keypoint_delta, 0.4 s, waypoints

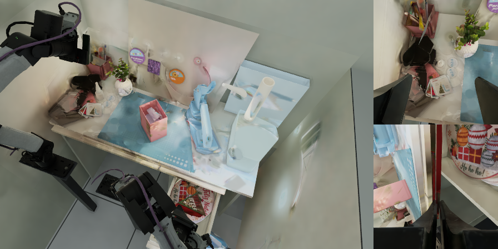R 61 924 216, 39 52 76, -17 85 -49, 4. L -346 650 709, 20 58 79, 97 0 -25, 87. Camera 958, 8 84 54, 100 -9 0

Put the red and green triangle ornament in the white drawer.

R510523509502503497502495503 L500500500504501499495500501
